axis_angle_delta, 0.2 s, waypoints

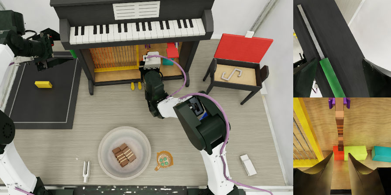R 534 -62 87, 99 9 -6, 9 -100 0, 27. L 513 248 199, 48 -41 -77, 88 21 43, 80. Camera 12 -44 826, 43 -2 -90, 0 -100 2

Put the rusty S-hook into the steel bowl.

right position: 1.9 0.3 0.2; rotation: 0.17 -0.95 0.28 1.4; gripper: 2.6
left position: 0.1 -0.5 3.0; rotation: -0.22 -0.95 -0.21 4.6; gripper: 8.0
